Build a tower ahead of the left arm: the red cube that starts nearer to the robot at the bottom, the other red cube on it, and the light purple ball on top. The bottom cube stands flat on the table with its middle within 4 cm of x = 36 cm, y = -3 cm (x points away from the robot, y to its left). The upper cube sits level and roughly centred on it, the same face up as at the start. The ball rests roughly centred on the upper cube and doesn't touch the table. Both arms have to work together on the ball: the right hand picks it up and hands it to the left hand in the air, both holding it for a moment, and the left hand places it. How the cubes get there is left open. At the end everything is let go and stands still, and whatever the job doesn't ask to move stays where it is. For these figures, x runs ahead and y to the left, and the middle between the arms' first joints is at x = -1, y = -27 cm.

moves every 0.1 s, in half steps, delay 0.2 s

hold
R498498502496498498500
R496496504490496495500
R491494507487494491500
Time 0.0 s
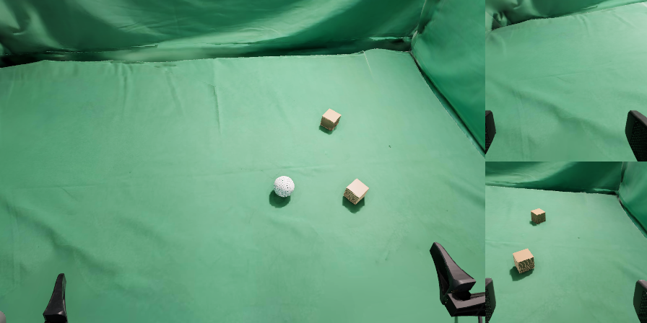C555 R583614295488528595599496513100 L429618283485528595598519510100

R489494509481492488500
R487494515477490484500
R482494520473488483500
R477496526472486481500
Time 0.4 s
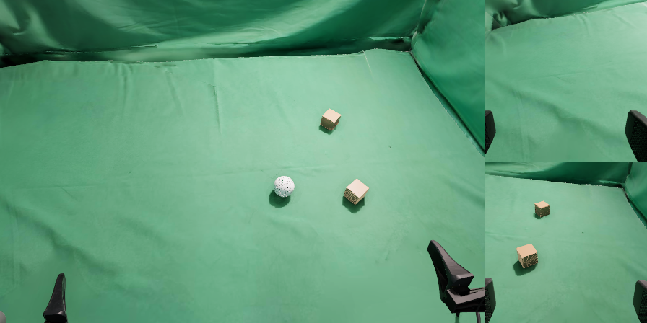C555 R581613297487535593598494517100 L429618283485528595598519510100

R475498534470482481500
R472502542468480481500
R469506547467478483500
R467514553467476485500
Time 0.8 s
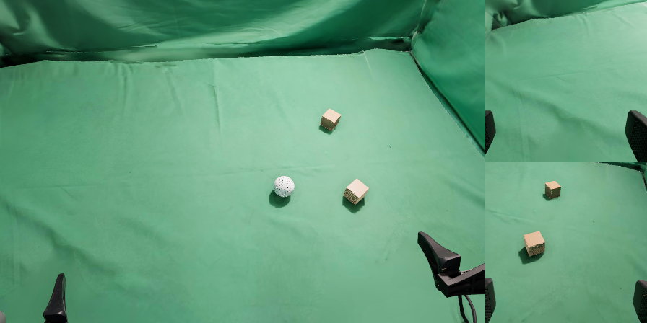C555 R578612301484551584596488526100 L429618283485528595598519510100

R464522559467474487500
R464528565469474489500
R464536567469474491500
R464542567471474493500
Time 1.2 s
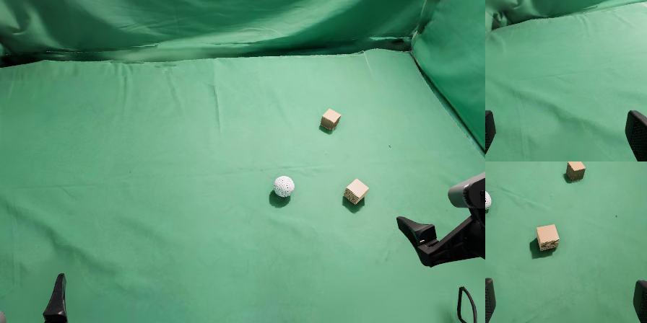C555 R572614310478567571590486541100 L429618283485528595598519510100

R464550563472476495500
R466554559476478496500
R471558555478480498500
R473556550480480498500
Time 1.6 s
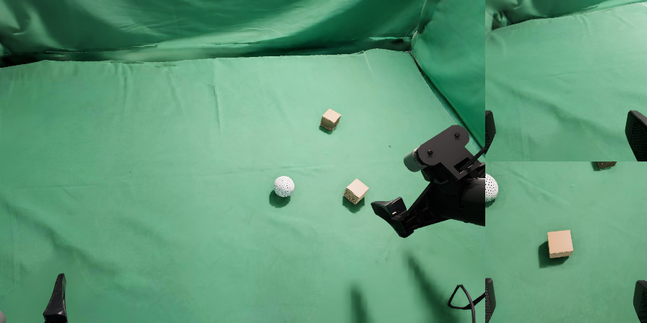C555 R566622321473579555583491555100 L429618283485528595598519510100

R476552542484482500500
R481546532486486501500
R486536525490490501500
R491526515492494501500
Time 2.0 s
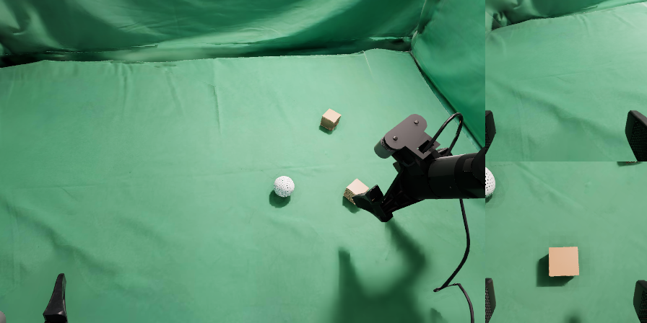C555 R562630329469585543577496564100 L429618283485528595598519510100

R493514505496496502500
R498508502
R498504500
R500504500
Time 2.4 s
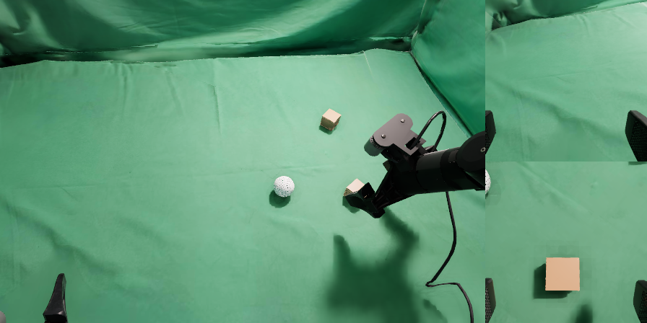C555 R560634332468586540575498566100 L429618283485528595598519510100

R500504500
R500504500
hold
hold
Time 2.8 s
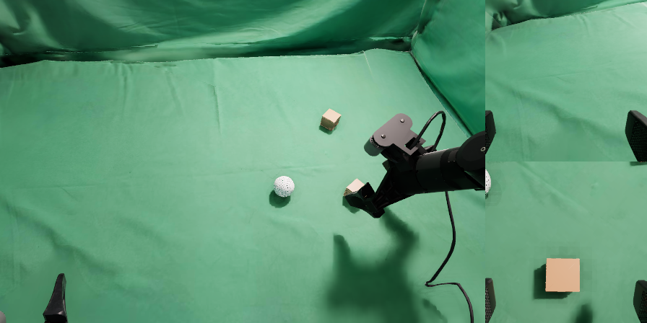C555 R560634332467586540575498566100 L429618283485528595598519510100

hold
hold
hold
R493518507500500500460
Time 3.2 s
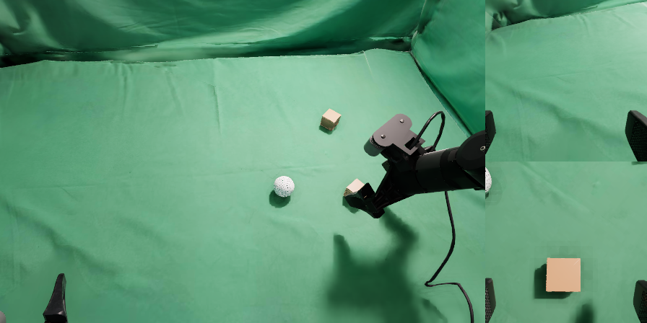C555 R560634332467586539575499566100 L429618283485528595598519510100

R487532513500498500460
R484538517500498500474
R486530517502500498494
R491526513504500498492
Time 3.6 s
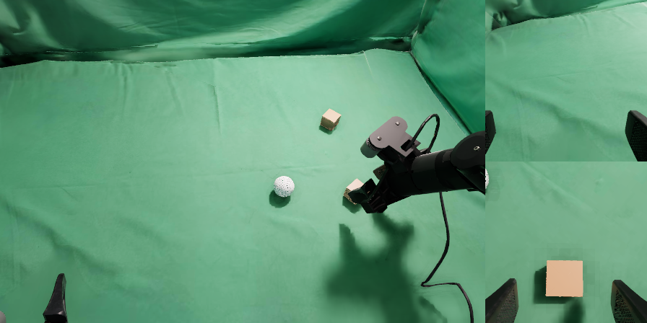C555 R559638333466586537574500567064 L429618283485528595598519510100

R495522510504500498493
R499520506
R500520500
R502520496
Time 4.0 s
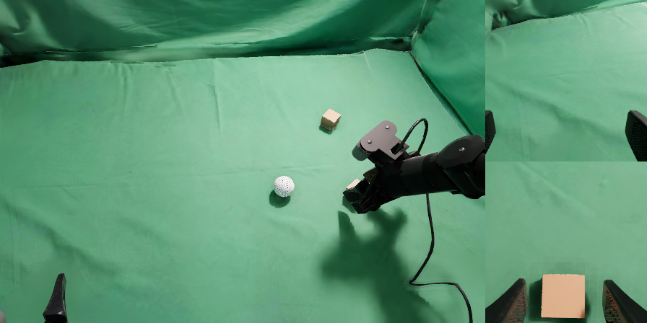C555 R558642335466586538574500567054 L429618283485528595598519510100

R503522494
R503524494
R503520494
R503514494
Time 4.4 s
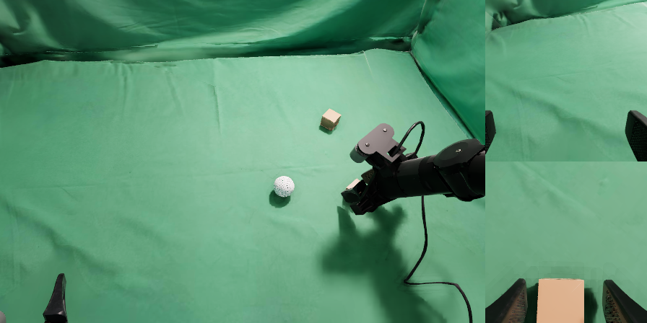C555 R558644336465586539574500567054 L429618283485528595598519510100

R503508494
R503506492
R503506492
R503508492
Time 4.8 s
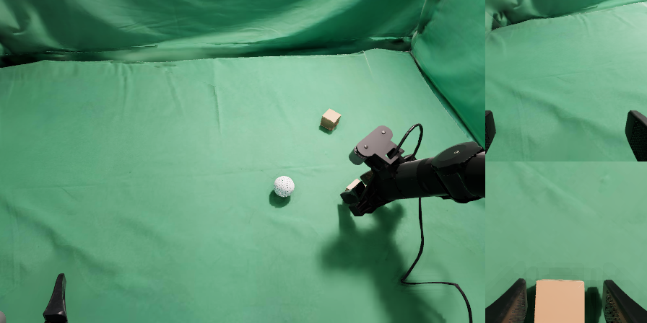C555 R558645336466586539574499567054 L429618283485528595598519510100

R503506494
R500502496
hold
hold
hold
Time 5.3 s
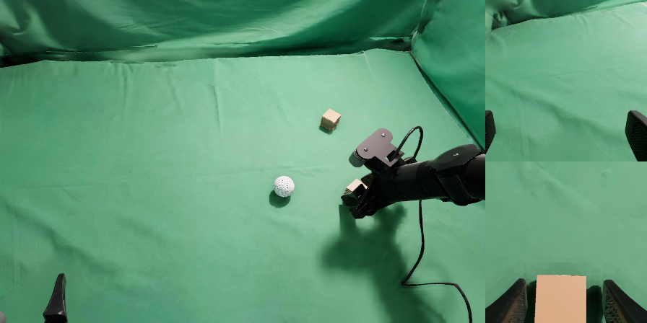C555 R558646335466586538574499567054 L429618283485528595598519510100

hold
R500500500500500500494
R500500500500500500494
R500500500500500500488
R500500500500500500488
R500500500500500500488
R500500500500500500488
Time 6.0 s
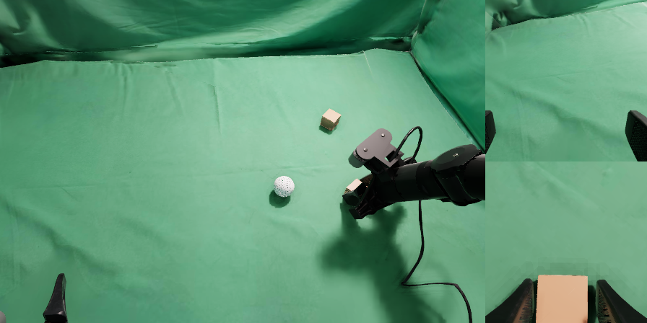C555 R558646335466586538574499567042 L429618283485528595598519510100

R500500500500500500488
R500500500500500500488
R500500500500500500494
R500500500500500500494
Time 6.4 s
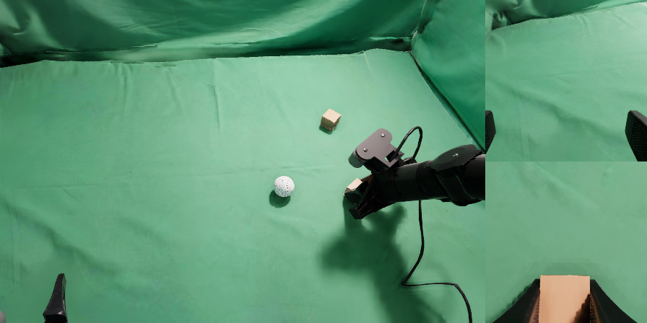C555 R558646335466586538574499567030 L429618283485528595598519510100

R500470500500500500494
R500440500500500500504
R488414501
R474402500
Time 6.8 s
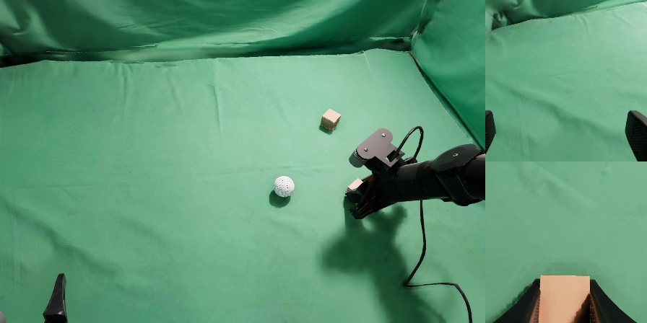C555 R558645335467586538575499567030 L429618283485528595598519510100

R476430498
R488462499
R496484502
R498488504
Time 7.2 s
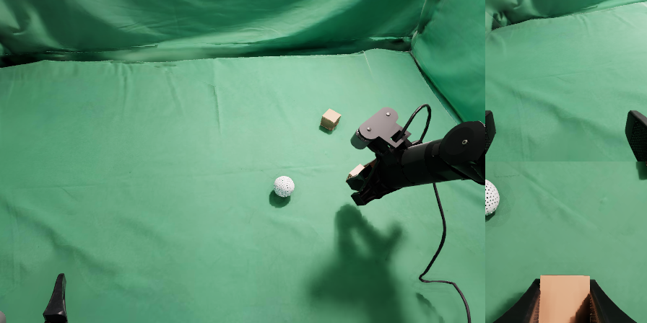C555 R555633334467586538575499567030 L429618283485528595598519510100

R498486504
R497486506
R498488504
R498494504
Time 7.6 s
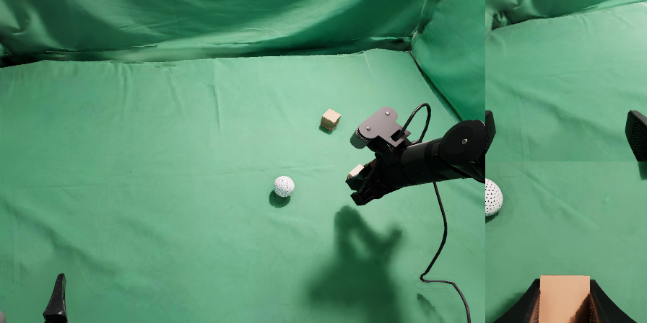C555 R555633334467587538574499567030 L429618283485528595598519510100

hold
hold
hold
hold
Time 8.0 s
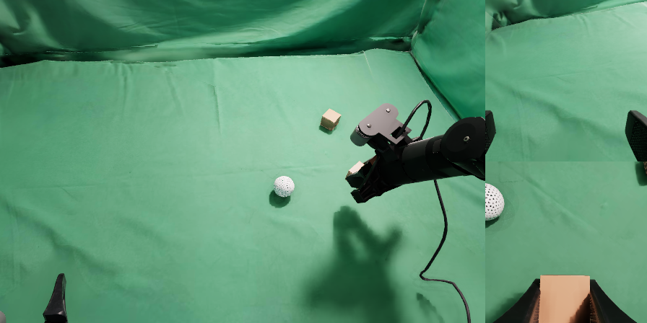C555 R555631334467586538574499567030 L429618283485528595598519510100

R496500502
R483496510500498500500
R464494521500494500500
R439494530498490502500
R418498534494488501500
R398500537494486501500
R378500535494484499500
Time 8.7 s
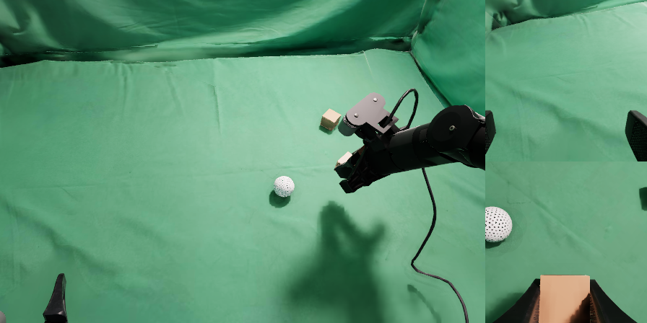C555 R548629339464585538572499570030 L429618283485528595598519510100

R360504531494484499500
R345508524494484497500
R336512513494484497500
R329516498494484497500
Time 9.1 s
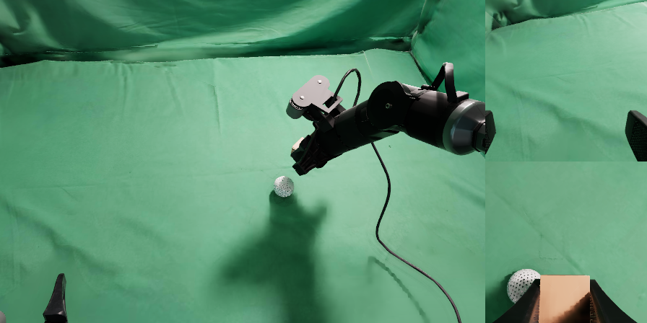C555 R527627345460586533564501576030 L429618283485528595598519510100

R327522484496486498500
R328526470498488496500
R335528456498490496500
R346530447500492498500
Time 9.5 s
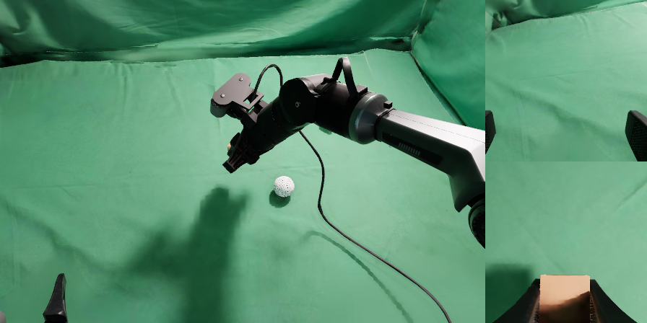C555 R497628345458586528556501583030 L429618283485528595598519510100

R361530441500494498500
R375530438500496498500
R395528440500498500500
R417526448502498500500
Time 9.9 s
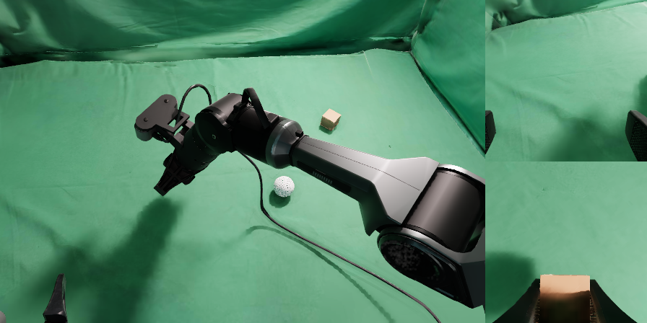C555 R471632336457586526552500586030 L429618283485528595598519510100

R438522458
R462518476
R483514490
R496510500
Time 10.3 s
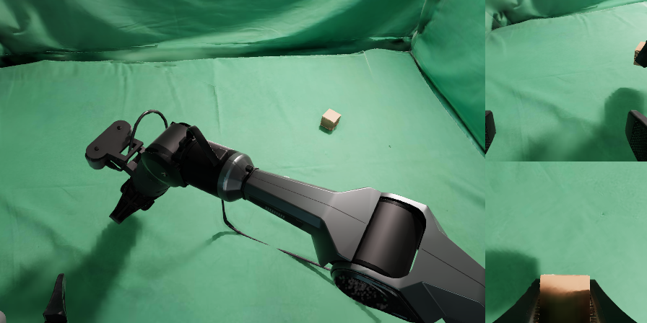C555 R457635327456586526550500587030 L429618283485528595598519510100

R500508502
R502508502
R500508502
R500510502
R500508502
R500506502
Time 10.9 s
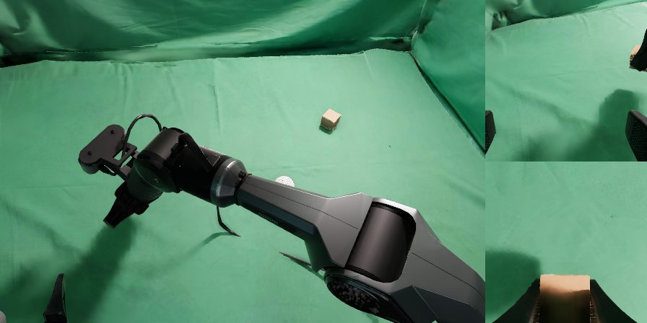C555 R455636326456586526550500586030 L429618283485528595598519510100

hold
hold
hold
R489512507
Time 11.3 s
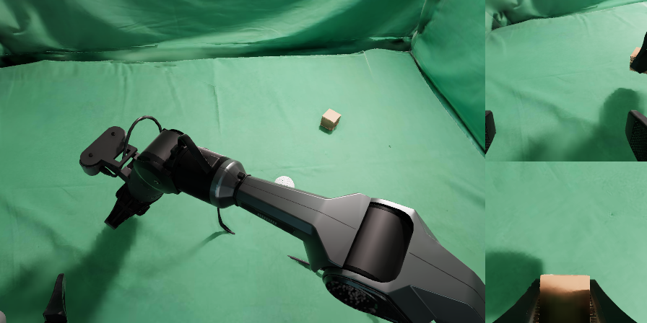C555 R455636326457586526550499586030 L429618283485528595598519510100

R481522512
R479524514
R485526509
R491524505
R494520503
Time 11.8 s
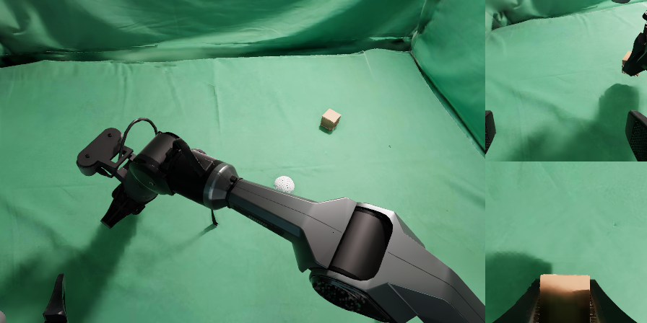C555 R452640328456586526550499586030 L429618283485528595598519510100

R496516504
R498516502
R500516500
R502512500
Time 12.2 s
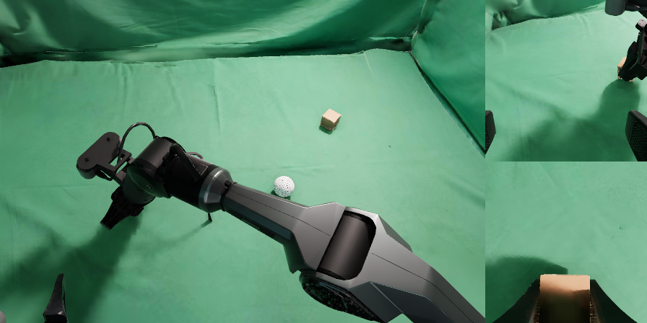C555 R451643329456586526550499586030 L429618283485528595598519510100

R500508500
R500508500
R500508500
R500508500
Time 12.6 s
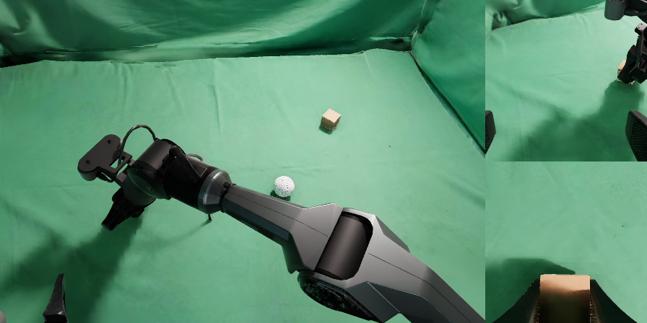C555 R451644329456586526550499586030 L429618283485528595598519510100

R502508500
R502506500
R502504500
R502504500
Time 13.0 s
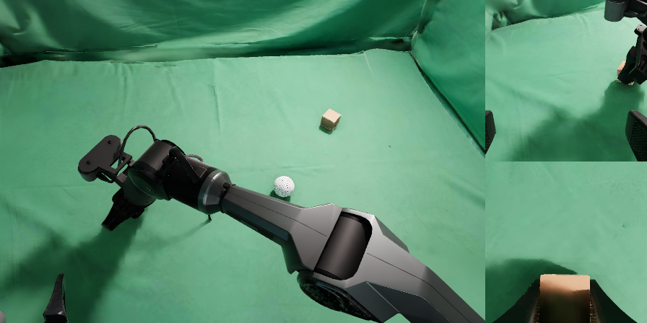C555 R451645329456586526550499586030 L429618283485528595598519510100

hold
hold
hold
hold
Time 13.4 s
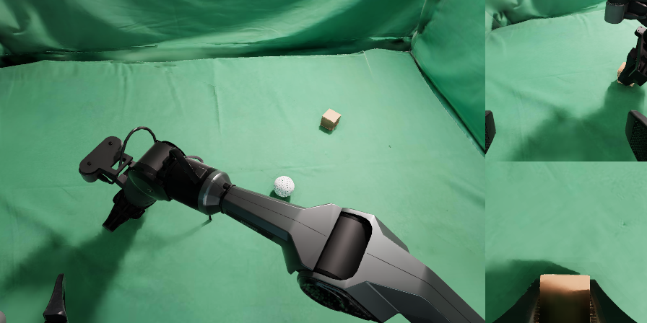C555 R451646329457586526550499586030 L429618283485528595598519510100

hold
R500498500500500500515
R500498500500500500515
R500500500500500500510
hold
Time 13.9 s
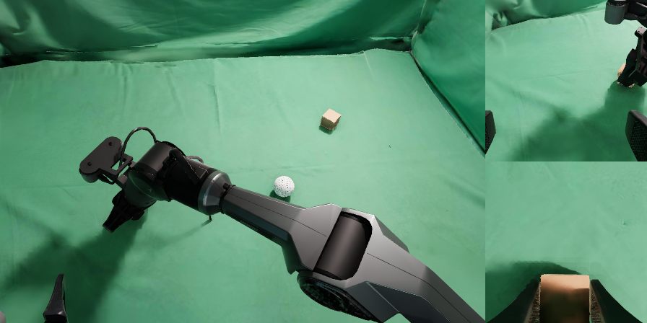C555 R451646329457586526550499586039 L429618283485528595598519510100

hold
hold
hold
R507478495500500500522
R515456491500500500522
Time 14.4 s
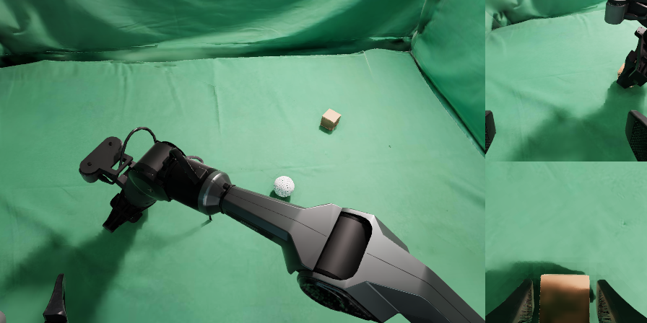C555 R451646329457586526550499586045 L429618283485528595598519510100

R532432481500500502520
R543414474500500502510
R532436481
R513462493
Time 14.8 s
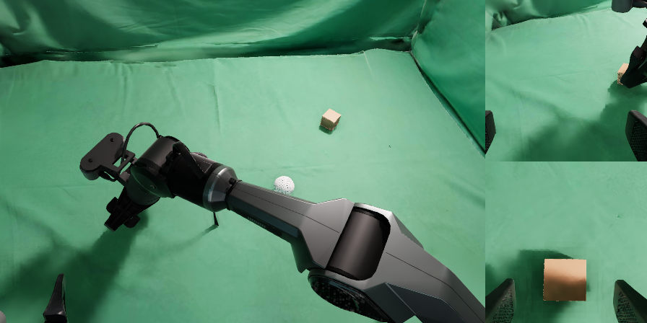C555 R454640327458587525550499586072 L429618283485528595598519510100

R502488498
hold
hold
R508500505
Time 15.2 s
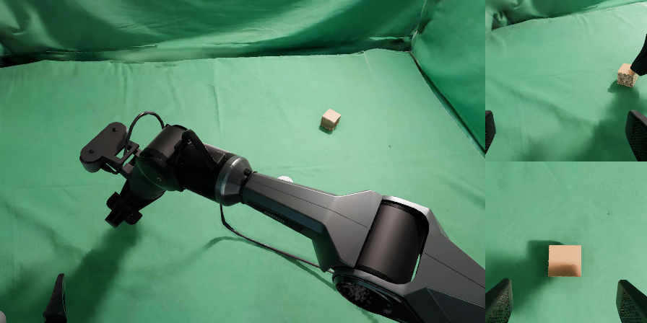C555 R457633325456586526550499586075 L429618283485528595598519510100

R524502524
R547502553500502498500
R572498585500502498500
R598498608500504496500
R625498622498504498500
